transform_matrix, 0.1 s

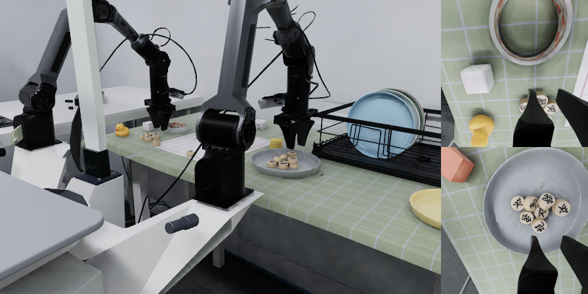R 345 -287 74, -1 -2 -100, 95 -31 0, 38. L 383 222 37, 0 1 -100, -18 -98 -1, 33. Camera -567 -676 372, 79 54 -30, 57 -82 0
right matrix: 0.311 0.950 -0.007 0.345 0.950 -0.311 -0.015 -0.287 -0.016 -0.002 -1.000 0.074; gripper: 0.038
left matrix: 0.984 -0.177 -0.002 0.383 -0.177 -0.984 0.012 0.222 -0.004 -0.012 -1.000 0.037; gripper: 0.033

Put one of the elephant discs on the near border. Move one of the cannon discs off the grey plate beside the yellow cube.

right matrix: 0.302 0.953 -0.004 0.345 0.953 -0.302 -0.010 -0.285 -0.010 -0.001 -1.000 0.074
left matrix: 0.985 -0.171 0.003 0.379 -0.171 -0.985 0.003 0.222 0.003 -0.003 -1.000 0.029; gripper: 0.031
